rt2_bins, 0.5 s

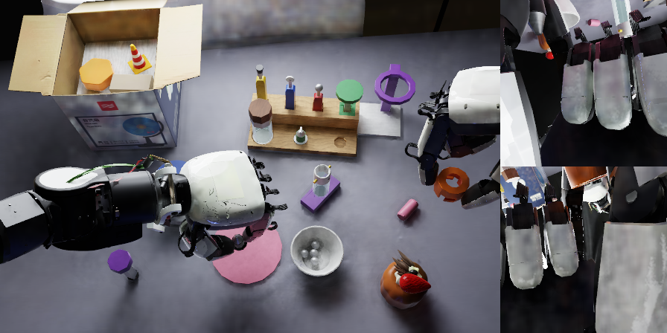R 406 -191 145, -70 52 -48, -60 -80 0, 32, tips 40 99 68, 43 42 73, 22 73 5, 37 71 -9, 48 71 -25. L 374 61 55, -59 -34 -73, 46 -89 4, 12, tips 45 -89 67, 44 -50 70, 22 -72 11, 34 -72 -3, 47 -70 -18. Camera 136 -7 712, 47 7 -88, 1 -100 -8

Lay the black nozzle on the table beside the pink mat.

0 128 128 128 128 128 128 194 128 128 128 128 128 128 128 128 128 128 128 128 128 128 128 123 133 112 128 128 129 249 128 128 128 128 128 128 128 128 128 128 128 128 128 128 128
